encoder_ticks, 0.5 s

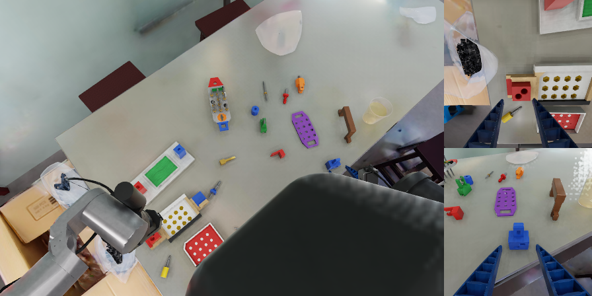R joints 17 -67 78 -100 71 83 62, 102 -436 36, 79 -35 -50, -41 -91 0, 51. L joints -68 45 -78 -102 69 75 16, 314 112 76, -1 2 -100, 0 -100 -2, 43. Camera 142 -1 886, 28 -23 -93, -64 -76 0
2241,1287,2933,905,2854,2993,2754,51,1277,2558,1157,891,2838,2897,2228,43

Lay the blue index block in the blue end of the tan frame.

2205,1307,2916,954,2827,2952,2771,21,1277,2558,1157,891,2838,2897,2228,43
